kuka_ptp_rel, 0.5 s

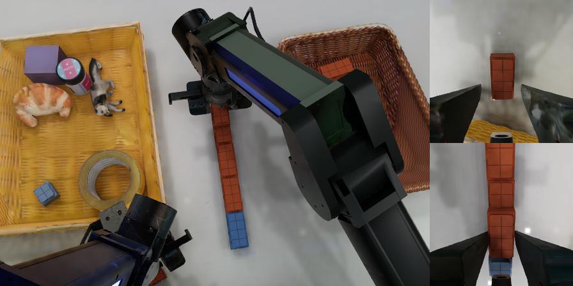R joints 16 161 124 -52 1 25, 470 -96 40, -1 -1 -100, 11 99 -1, 31. L joints -39 128 48 -10 -1 -51, 226 88 50, -1 1 -100, -27 96 2, 47. Camera 210 -22 802, 25 -6 -97, -24 -97 0

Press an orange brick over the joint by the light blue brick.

R: PTP_REL {A1 0.00, A2 -0.05, A3 -0.04, A4 0.04, A5 0.00, A6 -0.46}
R: GRIP(46.9)
L: PTP_REL {A1 -0.03, A2 0.03, A3 0.09, A4 -0.07, A5 -0.05, A6 -0.05}
L: GRIP(45.6)
